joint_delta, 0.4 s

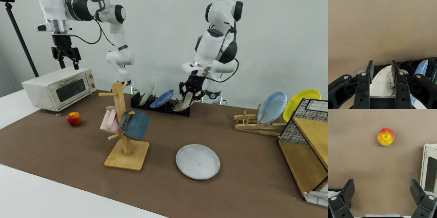R joints 2 -2 2 -103 1 104 7, 567 -356 308, 6 2 -100, -6 -100 -3, 88. L joints 2 -8 -15 -131 -21 121 3, 469 243 155, -5 -27 -96, -1 -96 27, 35. Camera 1190 318 529, -83 -23 -51, -27 96 0

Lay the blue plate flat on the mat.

L475390450413531518400499
